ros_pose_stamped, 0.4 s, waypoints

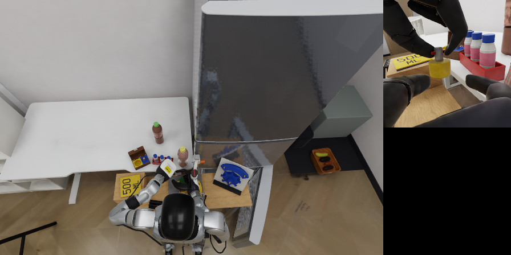R 287 51 47, 31 95 -8, 94 -32 -11, 49, tips -18 91 192, -20 154 199, -18 100 111, -38 101 108, -57 105 101. L 298 108 73, 18 12 -98, 82 -57 9, 15, tips 10 104 188, 11 135 192, 12 102 112, 31 108 109, 50 113 101. Camera -126 -32 1278, 53 0 -85, 4 -100 2
right_pose: {position: {x: 0.2874, y: 0.0515, z: 0.0475}, orientation: {x: -0.616, y: -0.398, z: -0.529, w: 0.428}}
right_gripper: {position: 0.0493}
right_thumb: {thumb_x: -0.0185, thumb_y: 0.0912, thumb_z: 0.1918}
right_index: {index_x: -0.0199, index_y: 0.1536, index_z: 0.1991}
right_middle: {middle_x: -0.0183, middle_y: 0.1005, middle_z: 0.1109}
right_ring: {ring_x: -0.0376, ring_y: 0.1015, ring_z: 0.1075}
right_little: {little_x: -0.0568, little_y: 0.1053, little_z: 0.1014}
left_pose: {position: {x: 0.2975, y: 0.1080, z: 0.0729}, orientation: {x: -0.878, y: -0.466, z: -0.108, w: 0.009}}
left_gripper: {position: 0.0149}
left_thumb: {thumb_x: 0.0097, thumb_y: 0.1043, thumb_z: 0.1876}
left_index: {index_x: 0.0115, index_y: 0.1355, index_z: 0.1916}
left_middle: {middle_x: 0.0123, middle_y: 0.1021, middle_z: 0.1121}
left_ring: {ring_x: 0.0314, ring_y: 0.1079, ring_z: 0.1092}
left_little: {little_x: 0.0496, little_y: 0.1133, little_z: 0.1013}

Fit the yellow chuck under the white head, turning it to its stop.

right_gripper: {position: 0.0580}
right_thumb: {thumb_x: -0.0185, thumb_y: 0.0916, thumb_z: 0.1917}
right_index: {index_x: -0.0198, index_y: 0.1531, index_z: 0.1990}
right_middle: {middle_x: -0.0183, middle_y: 0.1005, middle_z: 0.1110}
right_little: {little_x: -0.0568, little_y: 0.1054, little_z: 0.1013}
left_pose: {position: {x: 0.2961, y: 0.0942, z: 0.0745}, orientation: {x: -0.877, y: -0.466, z: -0.116, w: 0.006}}
left_gripper: {position: 0.0000}
left_thumb: {thumb_x: 0.0098, thumb_y: 0.1042, thumb_z: 0.1877}
left_index: {index_x: 0.0115, index_y: 0.1353, index_z: 0.1915}
left_little: {little_x: 0.0496, little_y: 0.1133, little_z: 0.1012}
